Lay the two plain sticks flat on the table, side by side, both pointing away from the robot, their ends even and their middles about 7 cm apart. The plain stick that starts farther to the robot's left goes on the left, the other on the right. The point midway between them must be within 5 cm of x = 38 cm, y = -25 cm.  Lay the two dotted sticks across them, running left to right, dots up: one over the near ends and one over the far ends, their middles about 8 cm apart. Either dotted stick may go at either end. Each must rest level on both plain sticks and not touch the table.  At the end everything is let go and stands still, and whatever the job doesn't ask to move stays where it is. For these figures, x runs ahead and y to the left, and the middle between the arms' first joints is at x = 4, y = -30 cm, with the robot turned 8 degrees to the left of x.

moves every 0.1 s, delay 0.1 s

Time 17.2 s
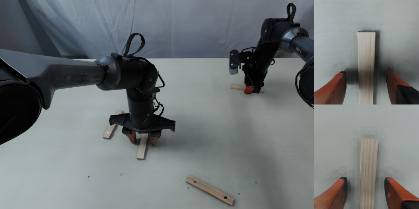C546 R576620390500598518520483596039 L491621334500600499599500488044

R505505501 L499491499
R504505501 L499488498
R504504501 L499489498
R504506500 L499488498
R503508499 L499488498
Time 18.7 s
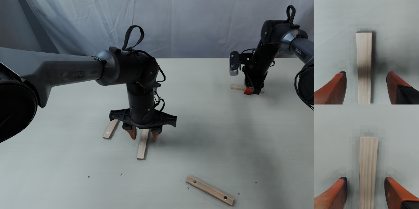C546 R577621391501598517520483596035 L491618335500600499599500488044

R500503500500501501492
R501502500
R501502500
R501502500
R501502500
R501502500
R501502500
R501502500
R501502500
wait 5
R500501499500500499477 L499497500
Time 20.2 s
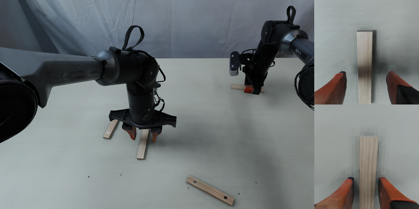C546 R577621391500598517521483596023 L491618335500600499599500488044

R500501499500500499477 L499494500
R500501499500500500484 L497491498500501500500
R500501499500500500484 L495489498
R496493496500504500484 L492487497501502499500
R492484493499507501490 L488487496
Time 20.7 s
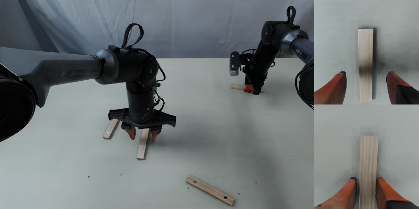C546 R577621391500598518521482596017 L490616334500600498599500487044

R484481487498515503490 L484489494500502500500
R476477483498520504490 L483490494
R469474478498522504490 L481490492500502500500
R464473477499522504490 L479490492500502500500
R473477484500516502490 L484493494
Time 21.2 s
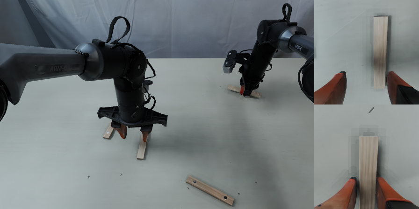C546 R571619384500599513544488589017 L484612331499600498599500485044

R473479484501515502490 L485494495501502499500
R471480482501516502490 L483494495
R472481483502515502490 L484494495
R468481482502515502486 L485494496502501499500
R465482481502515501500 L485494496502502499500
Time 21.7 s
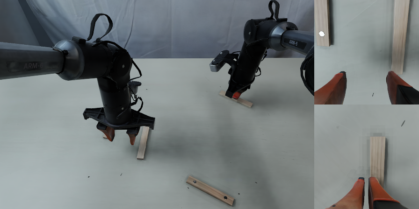C546 R560616374500600509563493577000 L477611328498600496599501483044

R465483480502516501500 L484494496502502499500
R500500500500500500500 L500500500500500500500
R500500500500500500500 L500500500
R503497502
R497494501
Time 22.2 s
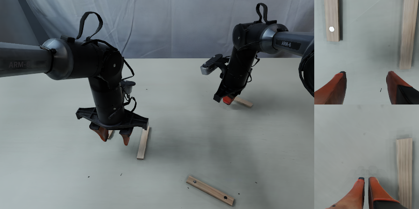C546 R554616369502600507571494570000 L474610327498600496598501482044

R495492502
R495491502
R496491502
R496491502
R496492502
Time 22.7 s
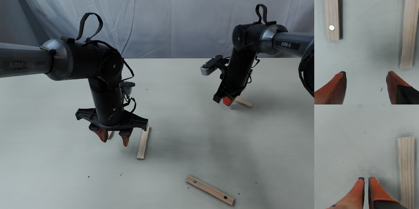C546 R554617369502600506571494570000 L474610327498600496598501482044

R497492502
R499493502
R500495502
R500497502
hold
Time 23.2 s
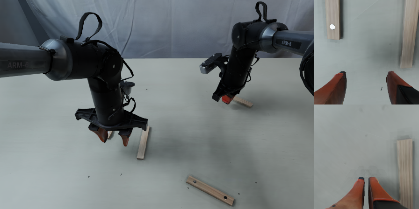C546 R553615369501600508571494570000 L474610326498600496598501482044

hold
hold
hold
R506497504500497500540
R512493509500494500540
R518496514500492500533
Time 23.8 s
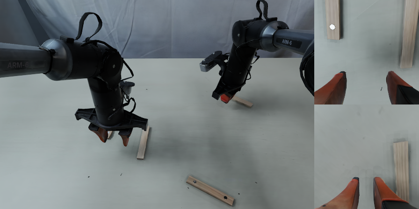C546 R553613371501600509570493571022 L474610326498600496598501482044

R521502514499492500513
R519508511498493500500
R515510508497494500500
R509509504497496500500
R506510503497497501500
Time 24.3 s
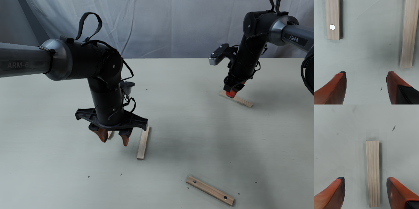C546 R560612377501599511564491576044 L474610327498600496598501482044

R505512502497497501500
R505513502497497501500
R506514502497497500500
R506514502497497500500
R505513501497497501500
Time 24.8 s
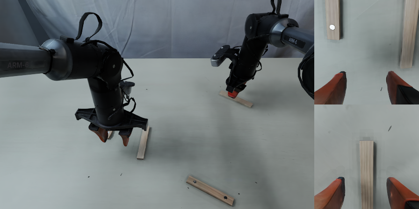C546 R562614379500599511561491578044 L474610327498600496598501482044

R504510500498498501500
R503508499
R501507498
R501507498
R501507498
R501507498
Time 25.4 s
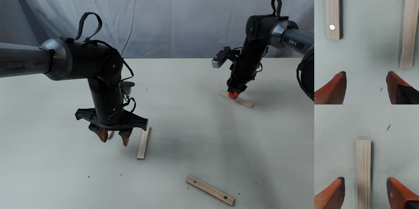C546 R563615379500599510560492579044 L474610327498600496598501482044

R501506498
R501505498
R500503499
hold
hold
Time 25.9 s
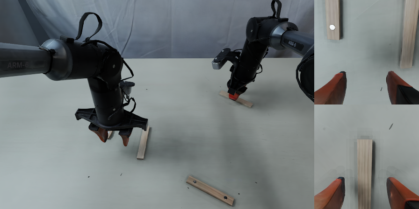C546 R563617379499600509560493580044 L474610327498600496598501482044

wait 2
R501503499499500500500
R502506498498500499500
R502507498
R502507497
R503507497498500499500
R503507498
R503507499
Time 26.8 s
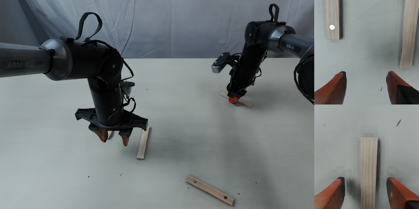C546 R563620377500600506560495580044 L474610327498600496598501482044

R502506501
R502507501
R502507501
R502507501
R500500500500500500500
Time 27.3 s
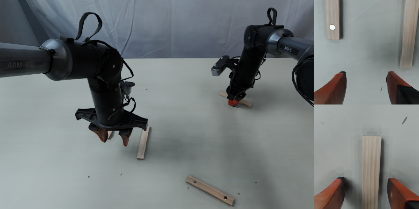C546 R564622377500600505560496580044 L474610327498600496598501482044

hold
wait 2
R502501502500500500460 L498499499
R503501503501499499460 L496499498500501500500
R503501503501499499471 L494498497
R502501503501500499484 L492498498
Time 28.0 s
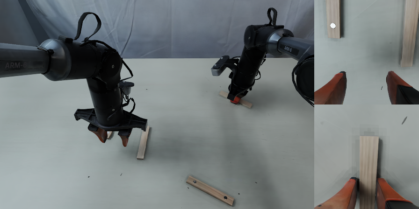C546 R564622377500600505560496580017 L474609326498600496598501482044

R502501503501500499484 L491497498
R502501502501500499484 L490497498
R498491499501504500490 L489497497500502500500
R493482496501507500490 L488498497
R483478488501514501490 L487498497
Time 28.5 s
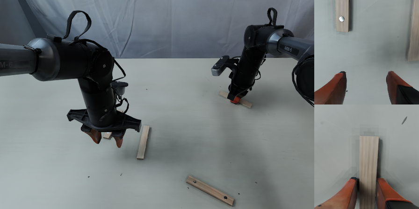C546 R564622377500600505561496579017 L470608324498600496598501482044

R473474481501520501490 L487497496501502500500
R476479485501516501490 L490498498
R473483483501515500490 L490498498
R471485480500515500490 L489498498500502500500
R469486477500517500490 L488498497
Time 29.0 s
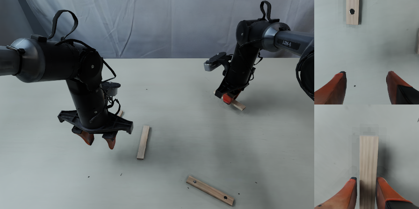C546 R555616370500600503576498565017 L466607323499600497598501481044

R466486477502516500490 L488498497500502500500
R465488477502516500490 L488499497
R464489477502516500490 L487499497501502500500
R474491484503512500490 L490499498
R474492483503512500490 L490499498
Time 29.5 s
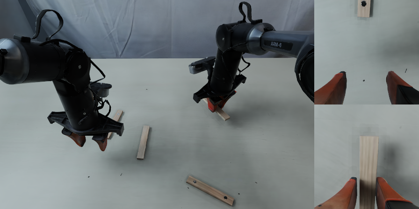C546 R541613359501600501588499547017 L461606321499600497598500480044

R472493481503513500490 L489499497500502500500
R467493478502515500490 L487499497
R474493483502511500490 L490499498
R473495483503511501490 L490499497501502500500
R472497481503513501490 L489499497
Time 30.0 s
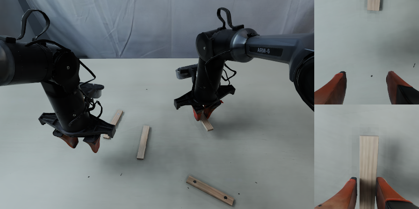C546 R530613350502600501595498532017 L457606319499600497598500479044

R467498478503516501490 L487499496
R474497483502512500490 L490499498
R474498483502513500490 L489499498500502500500
R474500482502514500490 L488499497
R473502481502516500490 L488500497
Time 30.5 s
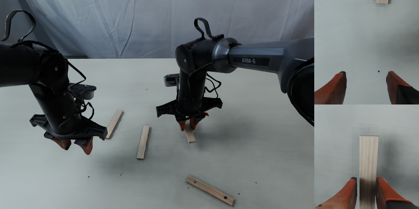C546 R519615342502600501599498515017 L453605318500600497598500479044

R480500487503511501490 L492500498
R484502490503511501490 L492500498500502500500
R487504492502511500490 L492500498
R487504492502512500490 L492500498
R488504493502510500490 L493500498
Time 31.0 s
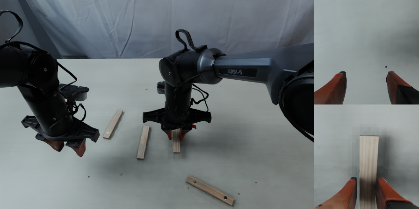C546 R512617336502600502600498497017 L450605317500600497597500478044

R491505495501507500490 L495500499
R494507496501504500490 L495500499
R497507497 L494500499
R497508497 L494500499
R496509497501501499490 L494500498500502500500
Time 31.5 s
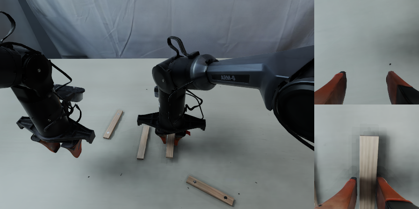C546 R509619334502600503599499490017 L448605316500600497597500478044

R496508497 L494499498
R497506498 L496500499
R499503499 L497500500
hold
hold
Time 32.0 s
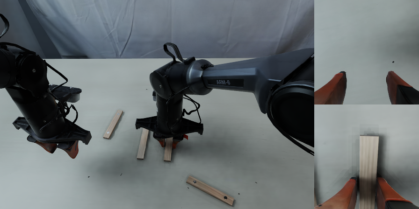C546 R507621333502600503599498489017 L447604315500600498597499477044

hold
hold
hold
hold
hold
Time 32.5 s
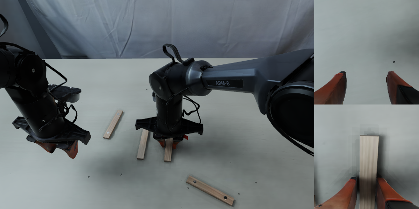C546 R508621333503600503599498489017 L446604315500600498597499476044

hold
R500498500500500500529
R500496500500500500529
R501489498500497500521
R502482496499493500500
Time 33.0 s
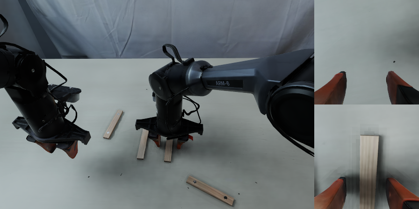C546 R508621333503600503599498489043 L446604315500600498597499476044

R504478492499486500500
R507477487499480499500
R510480482499477499500
R512483479498476499500
R514486476498475499500
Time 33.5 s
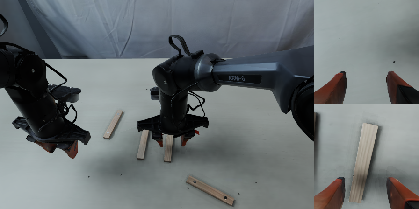C546 R510615330503600504600497509044 L446604315500600498597499476044

R514487475498475500500
R514489473498475500500
R514491473499476501500
R513494473499476501500
R512496473499476502500
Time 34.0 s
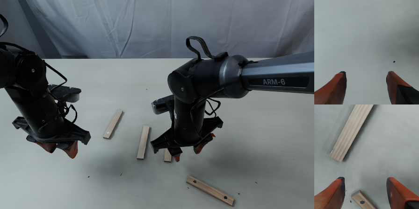C546 R518612319505600501591495542044 L446604315500600498597499476044

R511498474499475502500
R511500474499475502500
R510503476499476502500
R509504479499477502500
R504502486500484502500
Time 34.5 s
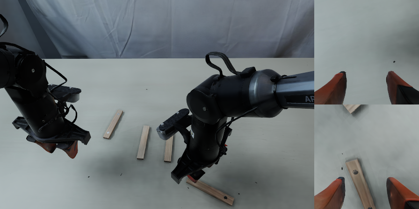C546 R525613307505600500569497572044 L446604315500600498597499476044

R502503489500485503500
R502504491500485503500
R502505491500485502500
R500502494500490502500
R498502496500494502500
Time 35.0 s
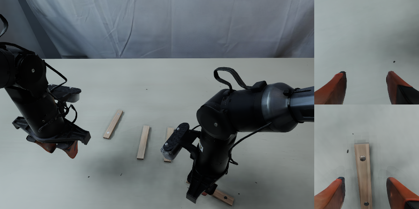C546 R527616303504600500555498583044 L446604315500600498597499476044

R498503497500496502500
R498505497500496502500
R498506497500496502500
R498507497499496502500
R498505497499497502500
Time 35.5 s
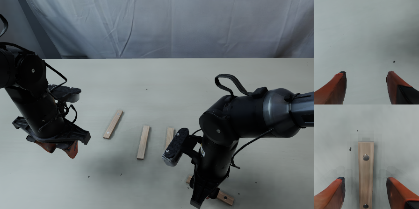C546 R528618302503600501550498587044 L446604315500600498597499476044

R499504497
R499502497
R498501498
R498501498
R498501499
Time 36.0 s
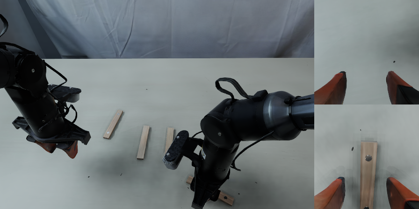C546 R528619302502600501548498588044 L446604315500600498597499476044

R498501499
hold
hold
hold
hold
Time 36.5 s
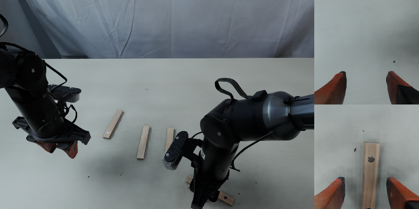C546 R527619301502600500548499588044 L446604315500600498597499476044

R502501500
R505503499
R507505498500501500500
R508505498
R507503499
R504504500
R502505501
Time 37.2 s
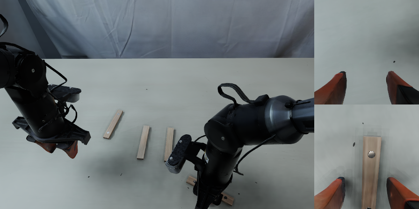C546 R529621301502600499548500588044 L446604315500600498597499476044

R502505501
R502506501
R502507500
R502507500
R502508500
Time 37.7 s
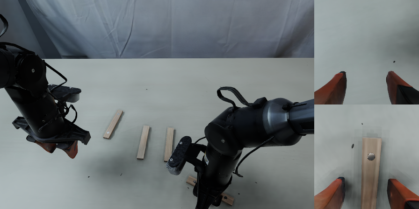C546 R529622301501600500548499588044 L446604315500600498597499476044

R500500500500500500500
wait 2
R501499500
R501498500
R501497500
R502497500
R501497500
R501496501500501500460
R501495501500502500460
R501495500500502500472
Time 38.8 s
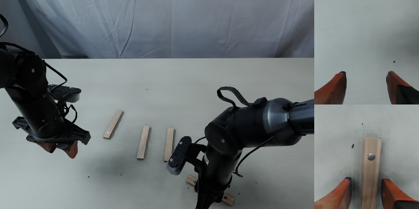C546 R529622301501600500548499588023 L446604315500600498597499476044

R501495500500502500484
R499486504500500500484
R496477507500498500484
R489471518500495501490
R484471527501492501490
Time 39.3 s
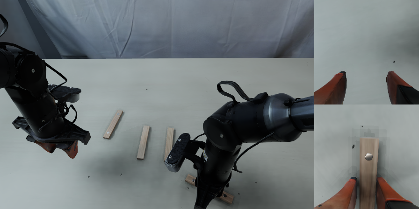C546 R528619302502600499546500589017 L446604315500600498597499476044

R485476526501493500490
R484484527500493499490
R484489529499493499490
R481490534499492499490
R487492526499494499490
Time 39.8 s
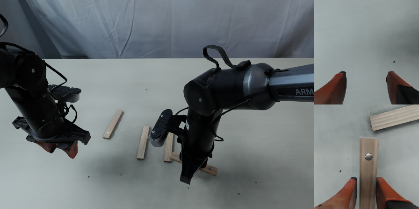C546 R519612314500600501537500593017 L446604315500600498597499476044

R486494526499495499490
R485497529499494499490
R481497534500493499490
R486497526500495499490
R486499526500495499490
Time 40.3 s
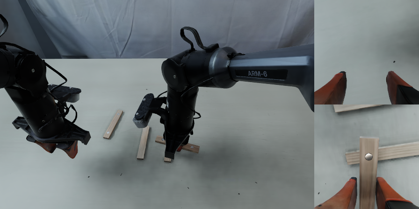C546 R511611326500600500528500596017 L446604315500600498597499476044

R485502529500494499490
R484503531500493499490
R489502524500495499490
R493503519500495499490
R494504516500495499490
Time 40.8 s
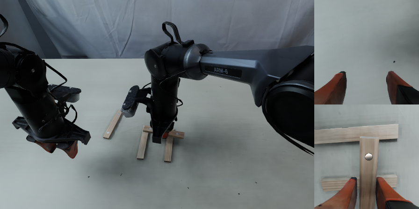C546 R503613337499600501520500598017 L446604315500600498597499476044

R495504516501495499490
R496503514501496499490
R498501511
R500501508500498499490
R502502506
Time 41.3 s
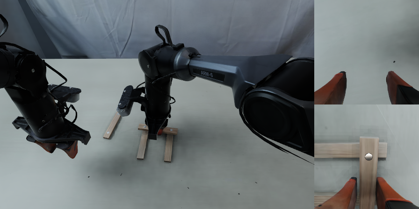C546 R499617342499600501514499599017 L446604315500600498597499476044

R502503506
R502504506
R502503506499500498490
R503500505
R504498504
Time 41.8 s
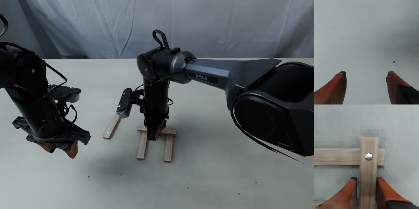C546 R498620343499600501512500599017 L446604315500600498597499476044

R504497503
R504497503
R504497503
R504497503
R503497503
R502497502
R501498501
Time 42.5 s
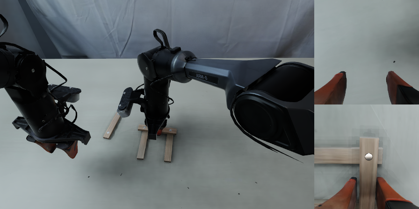C546 R499620343500600500513500599017 L446604315500600498597499476044

hold
hold
hold
R500498499500500500528 L501500501
R500497499500500500528 L501500502
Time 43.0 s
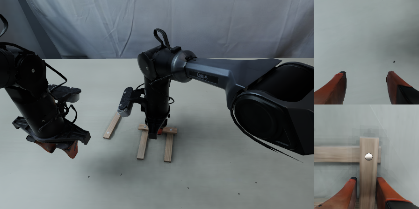C546 R499619344500600501512499599023 L446604315500600498597499476044

R505490496500505501521 L503501504
R511483492500510501500 L504501506
R522480485500516500500 L506501509
R529480481500519500500 L507501511
R526485484500517501500 L506501509
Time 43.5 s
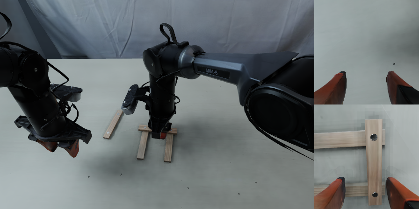C546 R504615340501600499522501598044 L447605317500600497597499476044

R527489485501515501500 L508501510
R529491483502514502500 L509501512
R533491480502515502500 L510501513
R522493488502511502500 L508501510
R522493488502510502500 L510501512
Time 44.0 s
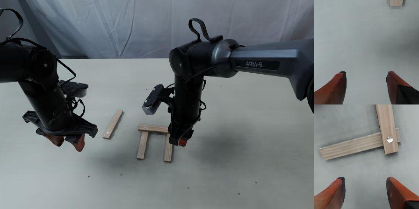C546 R518611331502600498540501592044 L449606321500600498597499476044

R525493485502510502500 L513502517
R531493480502512502500 L515503520
R533494479502513502500 L517505523
R533494479502513501500 L519506525
R531495481502512501500 L519506524
